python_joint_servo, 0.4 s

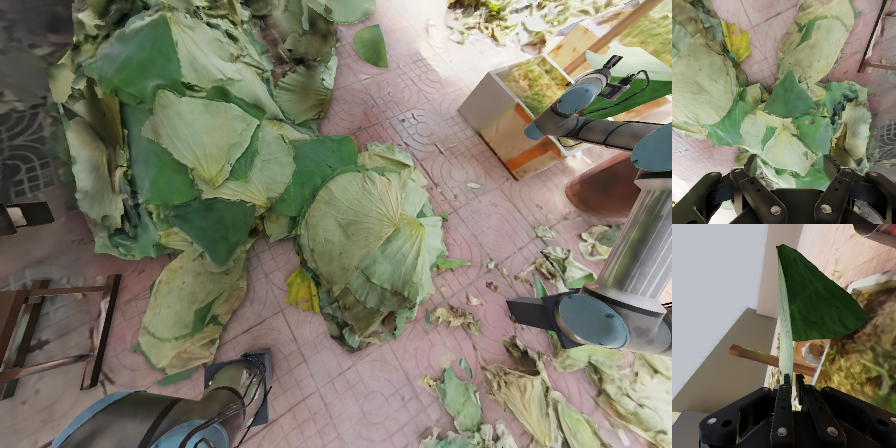R joints 72 -29 67 -210 -131 -99, 837 -866 385, 50 -86 -11, -27 -3 -96, 11. L joints 71 -126 111 -103 -82 -15, 376 605 615, 49 -1 -87, 3 100 1, 88. Camera 261 283 826, 27 -12 -96, -16 -98 8
right.servo_j([1.256, -0.503, 1.167, -3.658, -2.293, -1.722])
right.gripper.move(0.011)
left.servo_j([1.241, -2.204, 1.934, -1.792, -1.423, -0.253])
left.gripper.move(0.088)

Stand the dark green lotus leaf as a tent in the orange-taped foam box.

right.servo_j([1.282, -0.475, 1.130, -3.622, -2.312, -1.753])
right.gripper.move(0.010)
